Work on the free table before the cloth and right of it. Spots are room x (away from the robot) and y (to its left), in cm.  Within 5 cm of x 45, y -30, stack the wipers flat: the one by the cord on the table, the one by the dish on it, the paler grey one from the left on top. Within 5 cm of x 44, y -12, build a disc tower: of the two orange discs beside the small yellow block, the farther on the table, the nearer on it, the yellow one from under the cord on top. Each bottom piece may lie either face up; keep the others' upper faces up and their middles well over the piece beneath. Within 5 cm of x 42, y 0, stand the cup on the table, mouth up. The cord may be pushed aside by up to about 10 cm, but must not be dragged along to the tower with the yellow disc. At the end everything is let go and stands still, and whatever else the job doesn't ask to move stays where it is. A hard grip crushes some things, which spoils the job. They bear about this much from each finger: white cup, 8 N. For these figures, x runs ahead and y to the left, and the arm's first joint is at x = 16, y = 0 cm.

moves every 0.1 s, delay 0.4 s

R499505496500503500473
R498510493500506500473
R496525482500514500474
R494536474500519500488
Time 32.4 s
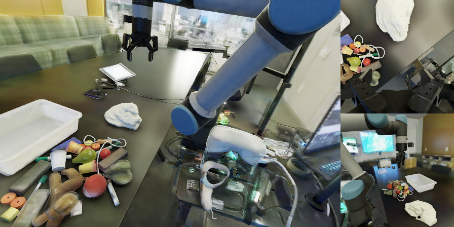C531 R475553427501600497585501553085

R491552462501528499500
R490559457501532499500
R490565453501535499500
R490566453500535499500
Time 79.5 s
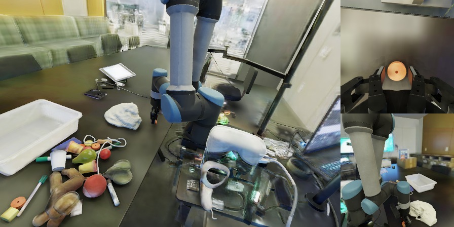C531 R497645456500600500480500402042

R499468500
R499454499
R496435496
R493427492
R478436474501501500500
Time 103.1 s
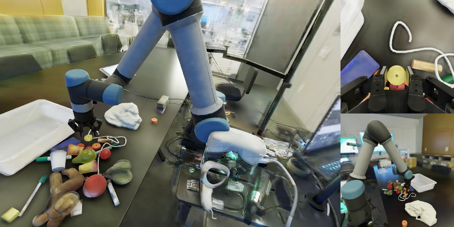C531 R425633397498599512597499525033

R540483531500535500490
R548491539500541500490
R553493543500541500490
R556494546500541500490
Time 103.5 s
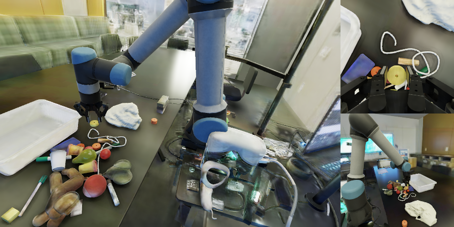C531 R434616402499599512599500514033

R556494545500541500490
R556494546501541500490
R556495545501541501490
R556495545501541501490
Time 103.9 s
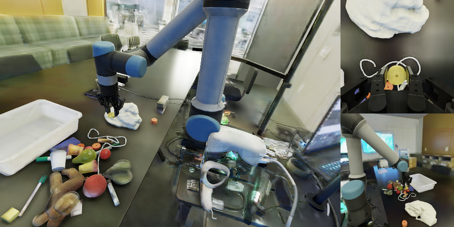C531 R451612416505599511594499466033

R556495545500541501490
R548498538500541500490
R540501532500541500490
R535513528500531500490
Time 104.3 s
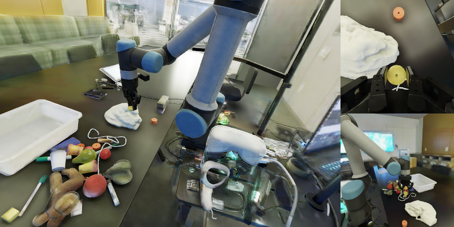C531 R471610432510599508565500424033

R537523531500520500490
R532538526500508500490
R526545522500503500490
R515539512
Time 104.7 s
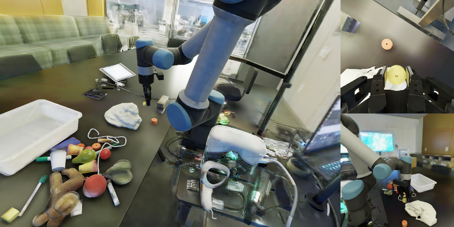C531 R487610446512599503520500402033

R509527508
R503512502
R503506501
hold
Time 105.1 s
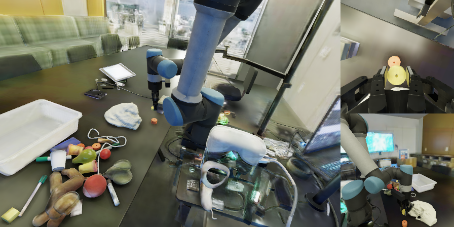C531 R497622455512599501508500400033

hold
hold
hold
R500505501
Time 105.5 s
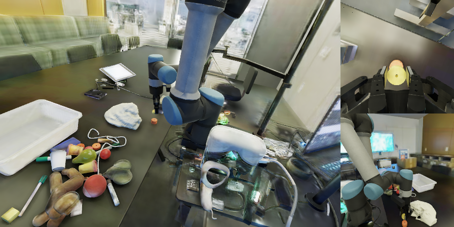C531 R499627456512599501508500400033

R500510500
R499519500
R499524500
R499523500
R500517499
R500512499
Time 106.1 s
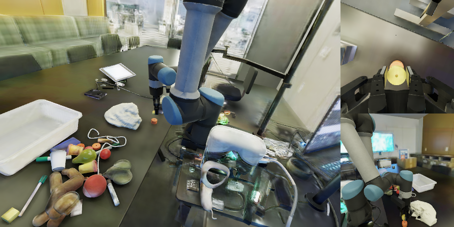C531 R499629456512599501508500400033

R500511499
R500507499500500500514
R500503499500500500509
R500500499500500500509
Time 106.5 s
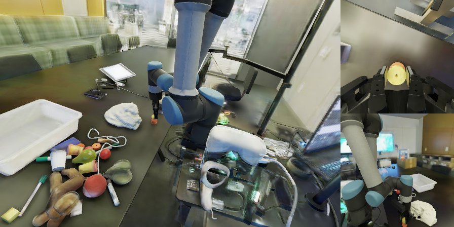C531 R499637456512599501508500400033

R499500500500500500506
hold
hold
hold
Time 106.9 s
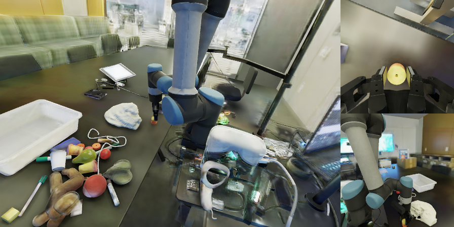C531 R499639456512599501508500400040

hold
R500493500
R500486499
R499468499
R498455499
R489439492
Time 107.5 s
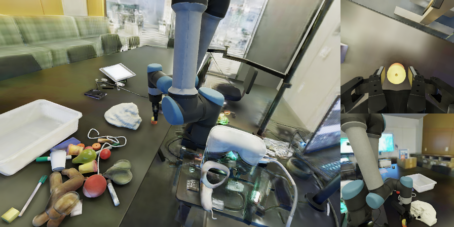C531 R499639456512599501508500400042

R481433483
R471448473499487502516
R467468470498473503516
R456489460497462504515
